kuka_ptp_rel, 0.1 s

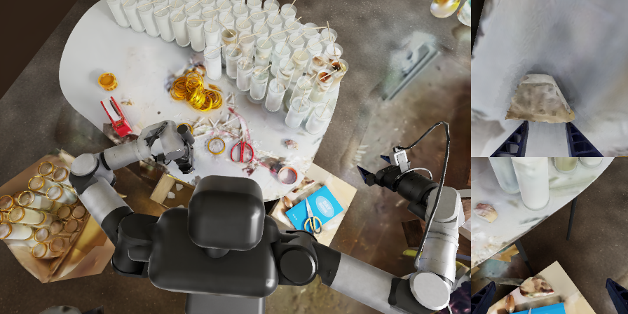R joints 60 -85 -56 -87 34 -58 21, 333 -524 187, 69 37 -62, 47 -88 -2, 101. L joints -59 62 -51 -116 79 86 -72, 329 153 19, 1 -8 -100, 99 12 0, 36. Camera -7 -45 1110, 33 2 -94, 7 -100 1

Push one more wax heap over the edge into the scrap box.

R: PTP_REL {A1 0.68, A2 -4.68, A3 -0.14, A4 -0.32, A5 2.64, A6 -0.01, A7 1.04}
R: GRIP(84.8)
L: PTP_REL {A1 1.47, A2 2.39, A3 0.72, A4 -0.89, A5 0.26, A6 -0.73, A7 -1.49}
L: GRIP(34.4)
